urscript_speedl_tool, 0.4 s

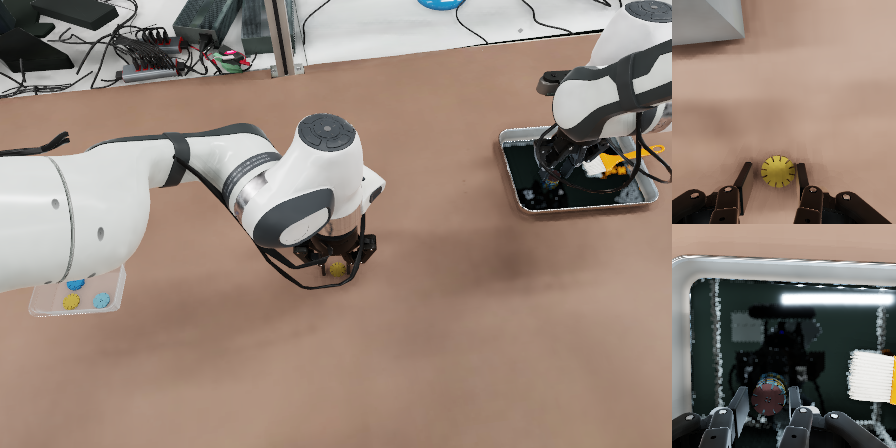R 396 772 582, -3 100 -1, 99 3 12, 39. L -33 785 389, -1 100 -1, 100 1 3, 40. Camera 799, -4 85 52, 100 4 0

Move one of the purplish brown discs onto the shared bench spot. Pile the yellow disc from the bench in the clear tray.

speedl(in_tool([0.000, 0.000, 0.000, 0.00, 0.00, 0.00]), a=5) # right
rq_move(138) # right
speedl(in_tool([0.000, 0.000, 0.000, 0.00, 0.00, 0.00]), a=5) # left
rq_move(138) # left
